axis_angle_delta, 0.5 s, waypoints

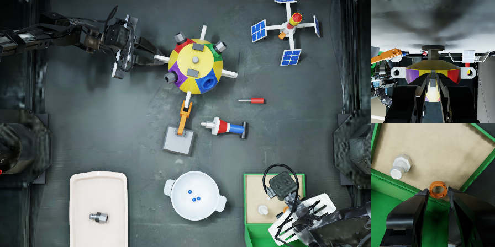R -158 -245 48, 1 0 -100, 52 -85 0, 25. L 227 78 62, -22 -93 -29, 97 -23 0, 8. Camera -2 2 907, 8 1 -100, 0 -100 -1

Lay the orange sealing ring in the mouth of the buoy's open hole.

right position: 13.1 6.2 2.0; rotation: 0.35 -0.93 -0.12 30.9; gripper: 0.0
left position: 0.0 0.0 0.0; rotation: -0.22 0.93 0.30 0.1; gripper: 0.0
